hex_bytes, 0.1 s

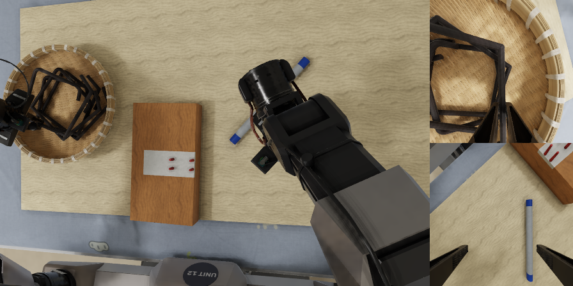R 0 599 6, 0 100 -1, -74 0 67, 93. L -574 642 39, -9 99 -14, -36 -16 -92, 8. Camera 736, -22 98 -1, 98 22 0

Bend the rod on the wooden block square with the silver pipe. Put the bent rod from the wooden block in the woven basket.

8008008008008008000008017F783B800800800FFF
